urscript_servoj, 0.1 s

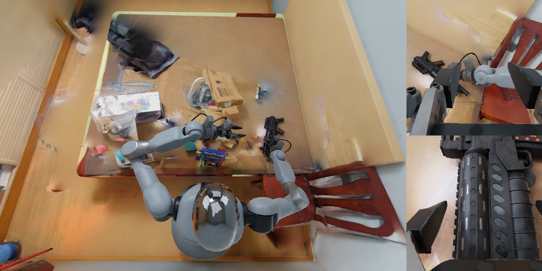R joints -45 40 -10 59 72 -10 6, 572 -518 33, 70 -10 -70, -23 -97 -9, 98. L joints -5 -53 35 -114 -99 34 -5, 420 -164 533, 16 -93 -31, -88 -28 38, 57. Camera 68 44 1454, 32 2 -95, 8 -100 1
servoj([-0.7827, 0.7044, -0.1755, 1.0248, 1.2544, -0.1729, 0.1000]) # right
rq_move(1) # right
servoj([-0.0799, -0.9238, 0.6162, -1.9918, -1.7224, 0.5937, -0.0823]) # left
rq_move(108) # left

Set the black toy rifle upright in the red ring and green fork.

servoj([-0.7302, 0.7553, -0.1933, 0.9241, 1.2272, -0.1654, 0.0624]) # right
rq_move(107) # left
